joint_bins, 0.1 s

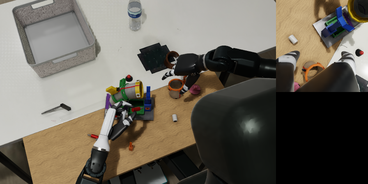R joints -69 -57 67 -4 -2 0 33, 458 -144 149, -3 49 -87, 82 51 26, 73, tips -18 25 218, -11 112 212, -21 60 145, -42 70 137, -64 81 133. L joints -19 30 -31 -18 -21 -1 5, 379 37 233, -4 -91 42, 100 -1 7, 12, tips 25 101 183, 18 136 181, 26 99 132, 45 106 120, 66 117 112. Camera -4 184 1107, 44 -18 -88, -38 -93 0

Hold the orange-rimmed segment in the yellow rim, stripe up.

123 134 132 145 132 124 141 199 128 128 128 128 128 128 128 128 128 128 128 128 128 128 128 132 125 129 125 144 129 134 0 128 128 128 128 128 128 128 128 128 128 128 128 128 128 128
